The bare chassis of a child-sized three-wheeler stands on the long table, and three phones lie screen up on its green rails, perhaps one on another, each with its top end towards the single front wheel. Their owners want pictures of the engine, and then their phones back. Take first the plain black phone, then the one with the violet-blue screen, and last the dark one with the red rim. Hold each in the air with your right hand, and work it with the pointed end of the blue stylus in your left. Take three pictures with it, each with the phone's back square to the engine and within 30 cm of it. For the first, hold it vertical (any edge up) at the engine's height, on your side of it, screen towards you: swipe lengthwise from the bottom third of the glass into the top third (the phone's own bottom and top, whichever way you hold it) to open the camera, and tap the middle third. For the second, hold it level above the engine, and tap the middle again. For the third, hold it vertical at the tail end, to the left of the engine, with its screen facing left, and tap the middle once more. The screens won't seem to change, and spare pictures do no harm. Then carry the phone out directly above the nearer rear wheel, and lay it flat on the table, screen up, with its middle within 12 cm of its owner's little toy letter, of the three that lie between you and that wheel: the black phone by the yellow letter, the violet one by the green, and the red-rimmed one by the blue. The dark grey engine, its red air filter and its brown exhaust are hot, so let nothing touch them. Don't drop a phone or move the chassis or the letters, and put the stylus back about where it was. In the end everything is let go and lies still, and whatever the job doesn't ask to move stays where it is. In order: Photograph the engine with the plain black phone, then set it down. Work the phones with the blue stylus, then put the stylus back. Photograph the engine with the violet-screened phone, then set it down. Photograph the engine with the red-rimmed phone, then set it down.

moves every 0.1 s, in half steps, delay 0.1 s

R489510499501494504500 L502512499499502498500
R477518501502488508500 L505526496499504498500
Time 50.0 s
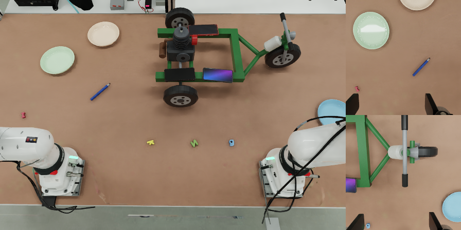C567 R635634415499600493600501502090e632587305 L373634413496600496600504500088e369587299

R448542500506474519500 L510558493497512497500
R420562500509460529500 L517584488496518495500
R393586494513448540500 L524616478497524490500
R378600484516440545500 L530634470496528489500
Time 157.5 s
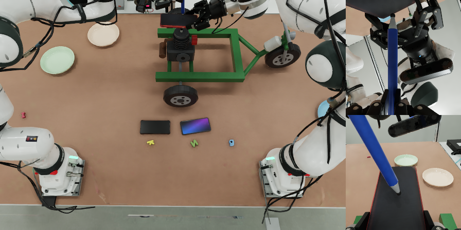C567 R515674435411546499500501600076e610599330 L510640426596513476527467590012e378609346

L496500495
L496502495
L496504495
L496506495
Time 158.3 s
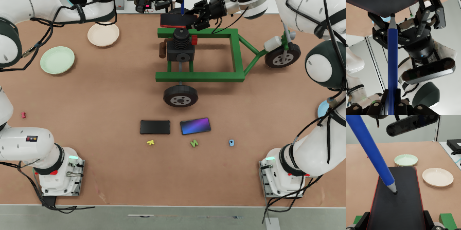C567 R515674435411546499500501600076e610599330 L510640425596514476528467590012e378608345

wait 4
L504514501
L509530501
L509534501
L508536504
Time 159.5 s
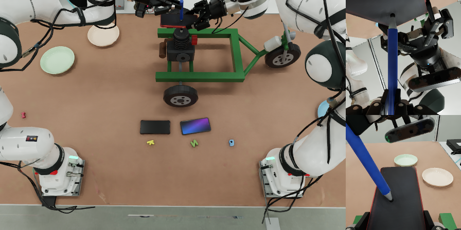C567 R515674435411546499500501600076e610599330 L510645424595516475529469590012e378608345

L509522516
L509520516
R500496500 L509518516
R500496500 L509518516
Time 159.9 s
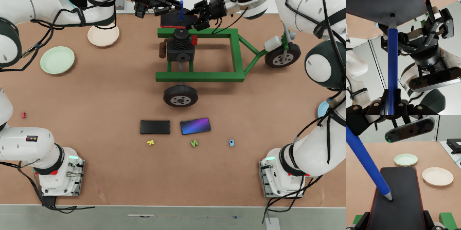C567 R515675435411546499500501600076e610599330 L509646423595516475529468590012e378608345

R500496500 L512496517
R499494498 L512474517
R498492492501500496490 L507464517505498496490
R496492489500502492490 L501458516509500495490
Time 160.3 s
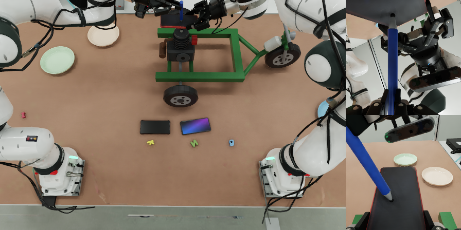C567 R515675435411546500500501600076e609599330 L509646424596516475529467590012e378608345

R495494476499502477490 L481454512524508495490
R495496464499502465490 L458454507537516492490
R488492449502504451490 L427464502556526491490
R480488441505508442490 L403476499568534491490
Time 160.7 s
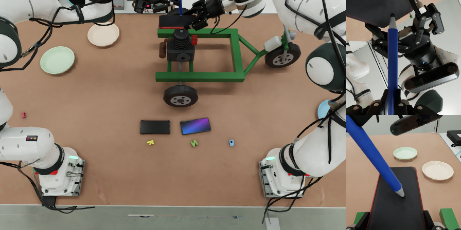C567 R512674432418558500502502600076e609598327 L506642425595516472532453582012e376608345

R470488438510510438490 L390500497575538491490
R464490440516510436490 L387518493577540491490
R459500448521512439490 L390540490574542489490
R456508459526514442490 L393554487572544490490
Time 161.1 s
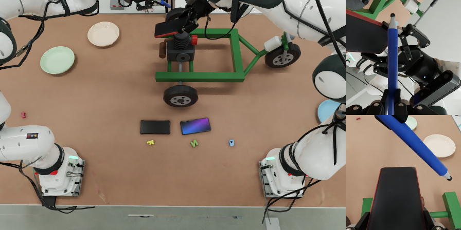C567 R506671424438579507507497600076e607595320 L490645425590523463541428556012e372608346

R450518474533516444490 L393568487570546491490
R447524483539516444490 L391578488568548489490
R438534496545518444490 L386590490566552490490
R432546509552518444490 L378600492563554489490
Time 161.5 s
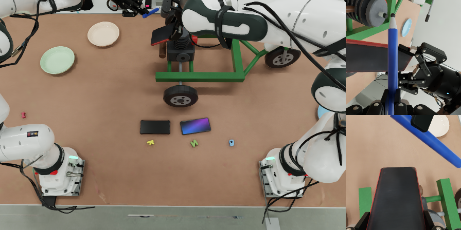C567 R498671415469591527513476596076e600596314 L470659422580536453546412511012e367610347

R425564521559520446490 L375606495564560490490
R425576530564522444490 L374610498564562490490
R428586539571524446490 L379610502565566492490
R430588545576524447490 L386608504563568493490
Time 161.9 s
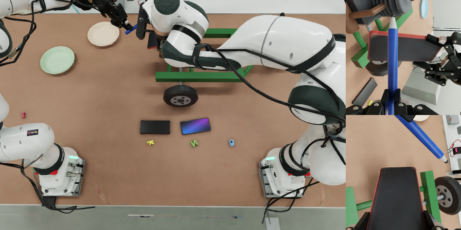C567 R488679414493586551515450585076e588602311 L453675420568549446541413473012e364612349

R433590548581520450490 L404606507560570496490
R438588551582518453490 L421606510558572499490
R444582549581514458490 L448604514552570500490
R451576545580510460490 L471606520549566502490
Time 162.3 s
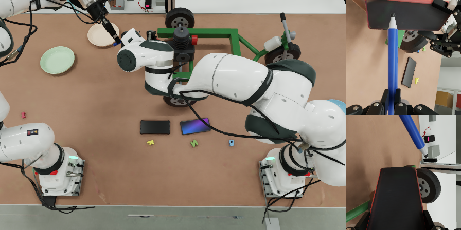C567 R480693416517562577510421561076e568620306 L436693419549566443523427436012e363614351

R458560538571506467490 L494596521540556502490
R465548534563502472490 L508588520533548504490
R476528531547500477490 L510566518524536503490
R486512528536500480490 L509548516518526503490
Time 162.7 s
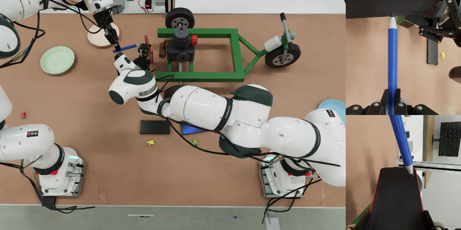C567 R473706417527530591501405531076e555644302 L434709420531578446501442418012e366617354

R496498526524500484490 L503526516511516503490
R504490526517500488490 L498512515509508503490
R510488526512500490490 L498504515507504502490
R514492525510500491490 L498502515505504503490
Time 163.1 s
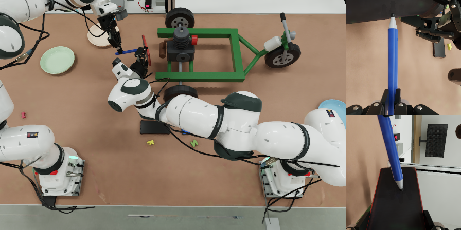C567 R470706418527524593499403525076e553652302 L435712421528579446497445417012e368618355

R516496524509500489490 L498500513505504503490
R518498524509500489490 L500500513505504503490
R517504520505502490490 L502500512
R514508517504502492490 L503498510
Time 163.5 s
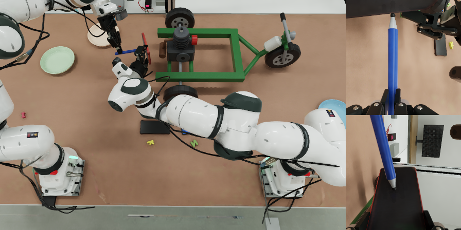C567 R471705419527520594496402522076e553653303 L434713421527580447496446416012e368618355

R507506510 L502498508
Re501498510 L502498506
R496496499e502496508
R494498495
